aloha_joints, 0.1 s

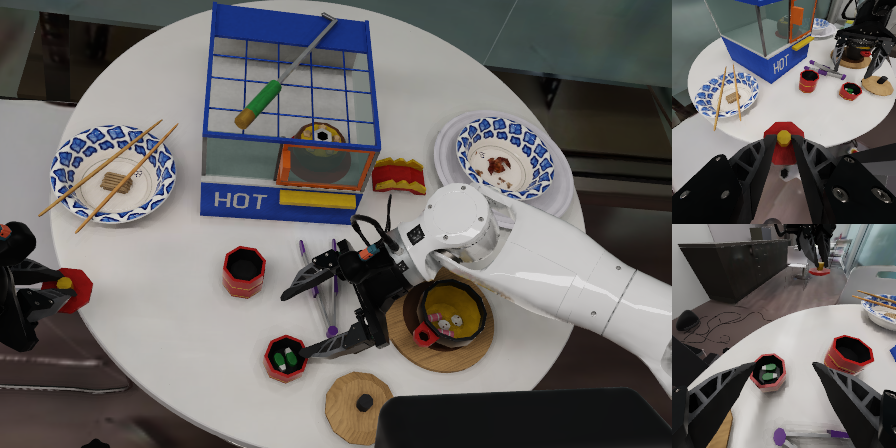R joints -42 -45 16 -90 30 5 56, 329 -4 69, -18 82 -55, 98 21 -1, 69. L joints 39 4 -10 -110 -57 13 -28, 367 277 125, 41 -56 -72, -81 -59 -1, 16. Camera 5 141 856, 50 -23 -83, -13 -97 19
[0.681, 0.075, -0.178, -1.919, -1.000, 0.221, -0.491, 0.23, -0.738, -0.787, 0.286, -1.568, 0.522, 0.083, 0.973, 0.99]

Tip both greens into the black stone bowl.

[0.681, 0.075, -0.178, -1.919, -1.000, 0.221, -0.491, 0.00, -0.738, -0.792, 0.270, -1.549, 0.504, 0.038, 1.011, 1.00]
